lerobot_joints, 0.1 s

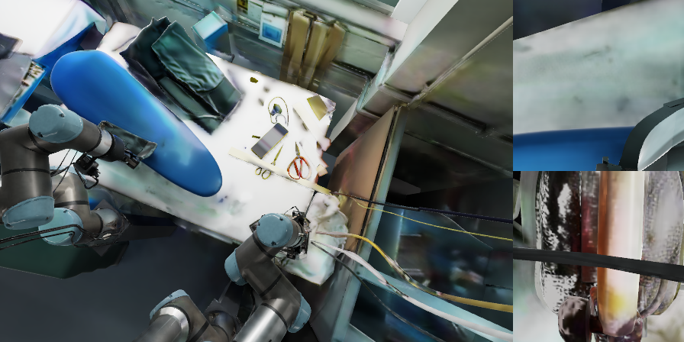R joints 81 -94 127 -137 -108 51, 459 -324 150, 17 -34 -93, 88 47 0, 88. L joints 56 -122 126 -97 -88 -34, 310 263 236, 6 0 -100, 1 100 0, 9. Camera 385 -192 984, 18 15 -97, 62 -79 0
{"right_j1.pos": 81.0, "right_j2.pos": -94.0, "right_j3.pos": 127.1, "right_j4.pos": -136.6, "right_j5.pos": -107.6, "right_j6.pos": 50.8, "right_grip.pos": 100, "left_j1.pos": 55.9, "left_j2.pos": -121.9, "left_j3.pos": 126.1, "left_j4.pos": -97.1, "left_j5.pos": -88.1, "left_j6.pos": -33.9, "left_grip.pos": 10}

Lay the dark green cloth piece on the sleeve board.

{"right_j1.pos": 81.0, "right_j2.pos": -94.0, "right_j3.pos": 127.1, "right_j4.pos": -136.6, "right_j5.pos": -107.6, "right_j6.pos": 50.8, "right_grip.pos": 100, "left_j1.pos": 55.3, "left_j2.pos": -121.2, "left_j3.pos": 126.6, "left_j4.pos": -98.1, "left_j5.pos": -88.5, "left_j6.pos": -34.5, "left_grip.pos": 0}
